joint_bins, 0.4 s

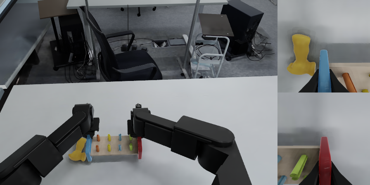R joints -68 13 89 -68 -89 -54 65, 536 -64 100, 9 1 -100, 2 -100 -1, 15. L joints 57 -17 -63 60 57 38 -89, 547 156 94, -5 0 -100, 3 -100 0, 15. Camera 38 -31 910, 69 -4 -73, -5 -100 1

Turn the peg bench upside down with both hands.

128 128 127 128 129 128 128 33 128 128 128 128 128 128 128 1
